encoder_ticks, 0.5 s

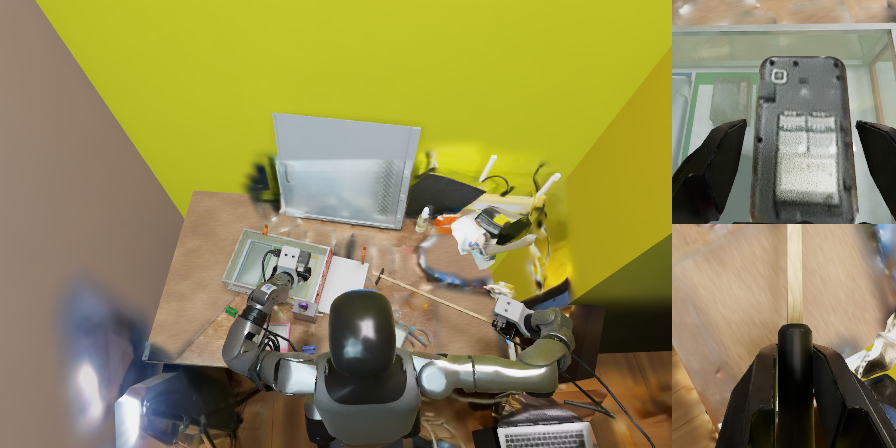R joints 55 -97 -17 24 56 -30 64, 137 -362 118, 23 39 -89, 86 -51 -1, 18. L joints -34 59 -20 -11 -74 51 24, 342 168 77, 69 -21 -70, -29 -96 0, 69. Camera -143 41 1156, 50 1 -87, -3 -100 -2
2676,944,1859,2320,2688,1704,2773,18,1659,2719,1818,1927,1209,2634,2316,69

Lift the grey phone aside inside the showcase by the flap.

2676,944,1859,2320,2688,1704,2773,0,1623,2748,1862,1898,1114,2700,2369,70
